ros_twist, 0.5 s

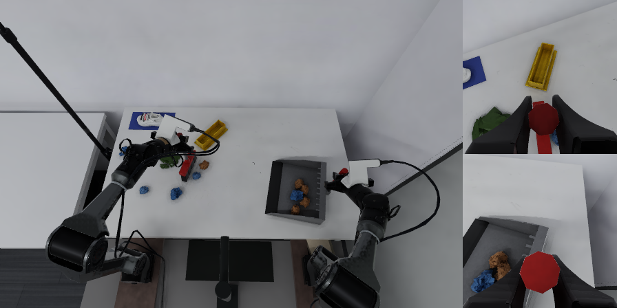R 267 -364 175, 74 4 -67, 8 -100 2, 20. L 374 163 223, 68 -29 -67, -39 -92 0, 19. Camera -107 -11 957, 50 1 -87, 2 -100 0

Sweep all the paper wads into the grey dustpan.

right_twist: {linear: {x: 0.000, y: 0.000, z: 0.000}, angular: {x: 0.00, y: 0.00, z: 0.00}}
right_gripper: {position: 0.000}
left_twist: {linear: {x: -0.041, y: -0.145, z: -0.005}, angular: {x: 0.02, y: -0.01, z: -0.10}}
left_gripper: {position: 0.000}
